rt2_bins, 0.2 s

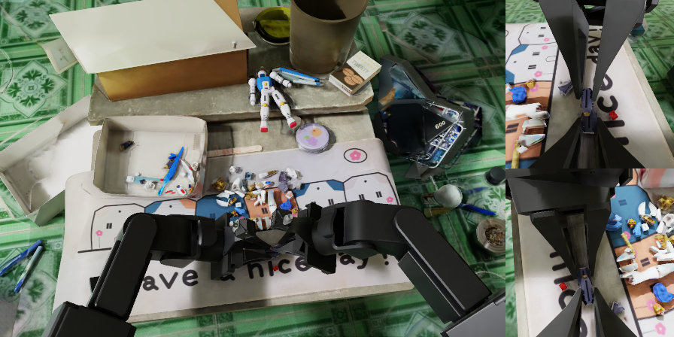R 493 1 37, 8 63 -77, 99 -12 1, 12. L 490 37 14, 4 -87 -50, -100 -4 0, 16. Camera 250 55 787, 47 0 -88, 0 -100 0

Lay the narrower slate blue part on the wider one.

0 128 128 128 128 128 128 241 128 128 128 128 128 128 225
